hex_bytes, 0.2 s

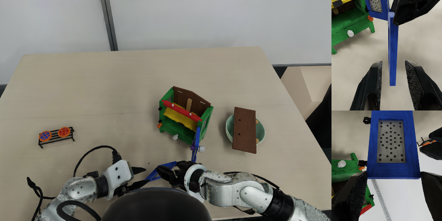R 23 538 246, -58 60 55, -82 -40 -41, 59. L -43 560 227, 83 38 40, 38 12 -92, 26. Camera 671, 2 78 63, 100 -2 0

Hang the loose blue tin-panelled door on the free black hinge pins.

800800800800800800C867F5802859800800800B06
